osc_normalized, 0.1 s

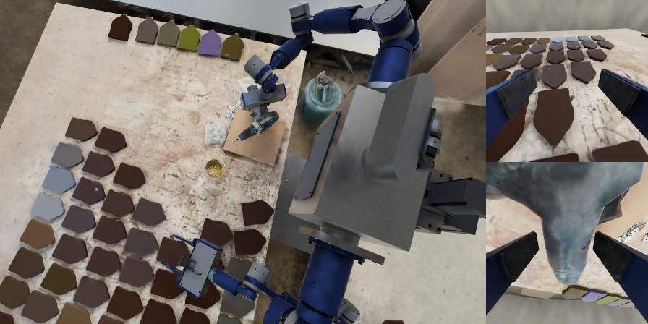R 310 -244 58, 14 -19 -97, 81 59 0, 73. L 390 393 117, 92 -1 -38, -1 -100 0, 86. Camera 210 184 1001, 7 -19 -98, -93 -37 0

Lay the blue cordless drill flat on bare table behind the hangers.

[0.002, -0.001, 0.061, 0.000, 0.000, 0.000, 0.25, 0.000, 0.000, 0.000, 0.000, 0.000, 0.000, -1.00]
